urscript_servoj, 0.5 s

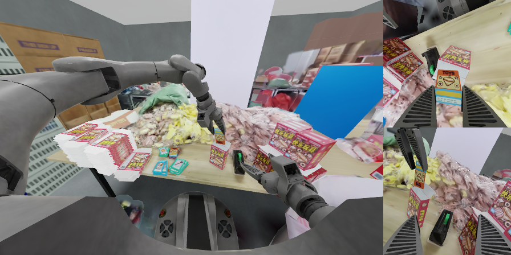R joints -155 7 5 -168 -20 -23 16, 117 -263 224, 94 -1 -33, 9 -95 30, 119. L joints -13 25 90 -86 25 -49 -50, 285 -125 266, 22 -43 -88, 48 83 -28, 55. Base. Camera -241 25 599, 87 0 -50, 0 -100 0
servoj([-2.6976, 0.1173, 0.0875, -2.9324, -0.3559, -0.3998, 0.2822]) # right
rq_move(2) # right
servoj([-0.2308, 0.4350, 1.5735, -1.4927, 0.4357, -0.8468, -0.8703]) # left
rq_move(139) # left
set_base([0.000, 0.000, 0.0000])

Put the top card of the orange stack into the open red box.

servoj([-0.2813, 0.2318, 1.5890, -1.2254, 0.5170, -1.0704, -0.7964]) # left
rq_move(147) # left
set_base([0.000, 0.000, -0.0001])
